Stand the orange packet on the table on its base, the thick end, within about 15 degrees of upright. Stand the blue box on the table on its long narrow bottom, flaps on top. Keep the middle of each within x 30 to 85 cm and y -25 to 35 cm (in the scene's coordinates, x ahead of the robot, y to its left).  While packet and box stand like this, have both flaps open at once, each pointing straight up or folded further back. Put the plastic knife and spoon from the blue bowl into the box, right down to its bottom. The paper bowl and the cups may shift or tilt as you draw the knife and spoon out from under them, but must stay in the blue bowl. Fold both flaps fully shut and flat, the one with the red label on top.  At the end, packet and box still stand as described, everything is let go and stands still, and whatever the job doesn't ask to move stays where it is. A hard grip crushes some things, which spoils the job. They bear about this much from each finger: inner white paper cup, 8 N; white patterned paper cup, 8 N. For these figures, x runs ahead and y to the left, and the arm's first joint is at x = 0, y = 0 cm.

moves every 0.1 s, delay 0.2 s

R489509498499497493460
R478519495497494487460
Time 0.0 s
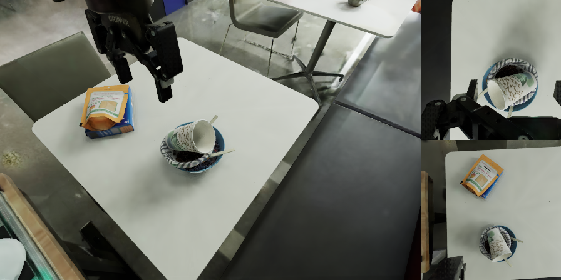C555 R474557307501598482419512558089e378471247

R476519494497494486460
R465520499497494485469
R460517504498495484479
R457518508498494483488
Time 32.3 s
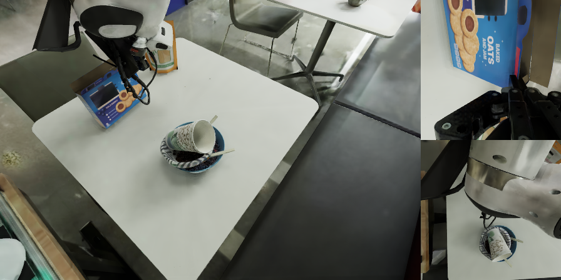C555 R432602392452579537437439547002e415487278

R509509486
R510509485
R509509485
R507509487
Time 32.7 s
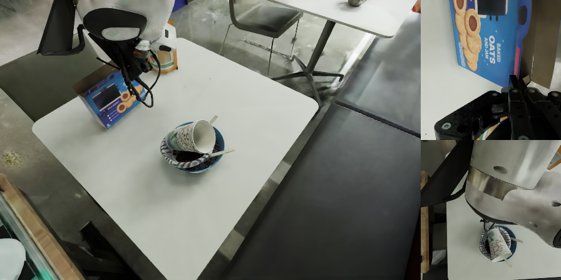C555 R434603390452579538437439547002e416487278

R504508489
R502507490
R502507491
R501507491
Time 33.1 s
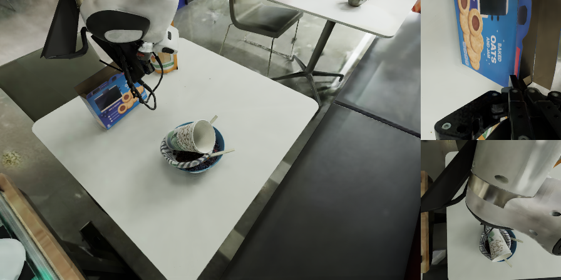C555 R436603389452579538437439547002e417487277

R501507491
R501507491
R500507492
R500507492
R500507492
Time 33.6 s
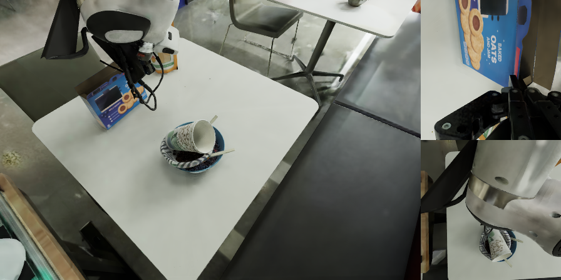C555 R436603389452579538437439548002e417487277

R500507492498499500540
R500506492498499500540
R500506492498499500540
R501503495498500499540
R503500499496498495540
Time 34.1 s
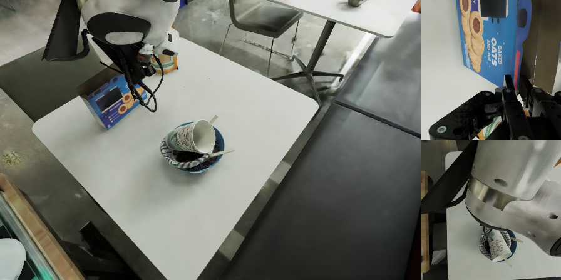C555 R436604388451579537437439548019e417487277

R504498502494496492540
R505496506492496489540
R506493509491496488538
R509493506489498484529
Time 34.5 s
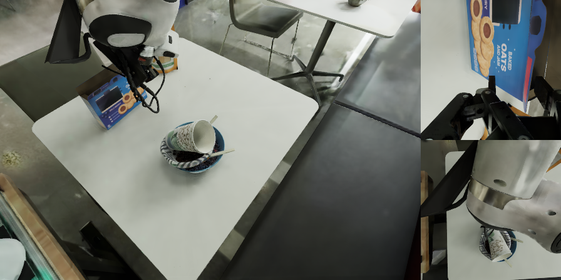C555 R436607386453582533433443547055e417488278

R513493502487500481520
R514493498486502478511
R514492498486503477500
R510490500486503476500
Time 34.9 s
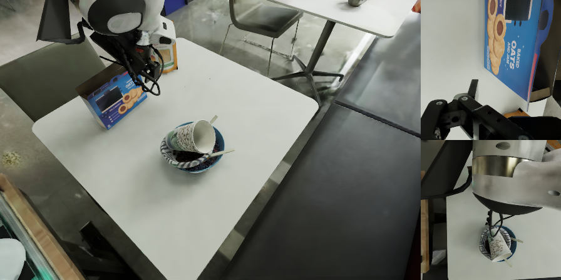C555 R438608386465592520423460549088e413487282

R506490503487503476500
R498489509489503480500
R490489513491503483500
R486489515495503490500
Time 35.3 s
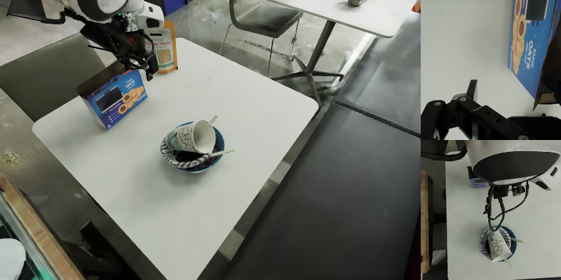C555 R440608385488599505416487553089e407486285

R485490516497503494500
R487492514499503497500
R490494512500503498500
R494495510500503499500
